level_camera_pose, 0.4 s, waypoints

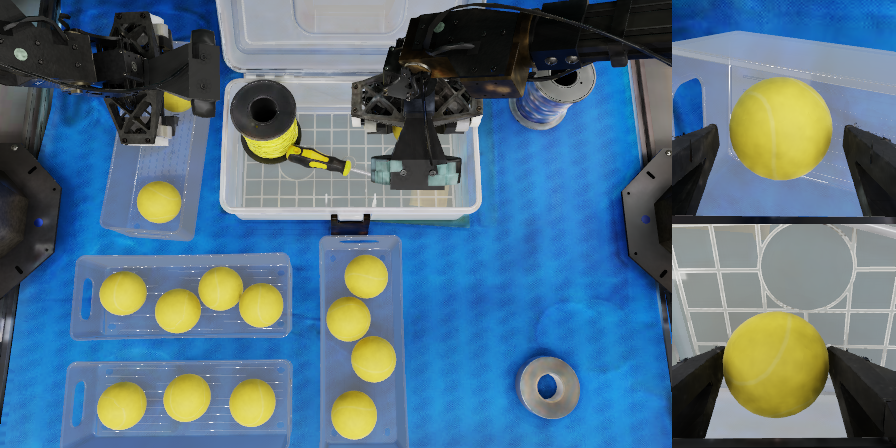R 105 642 266, 10 100 3, -99 9 3, 53. L -219 638 316, 15 94 32, 0 32 -95, 62. Camera 678, 0 98 20, 100 0 0
R526660317510600503401509503053 L445659329515594532500532405062

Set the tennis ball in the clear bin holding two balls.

R512642311473596511404473495046 L451639317542586531504532405062
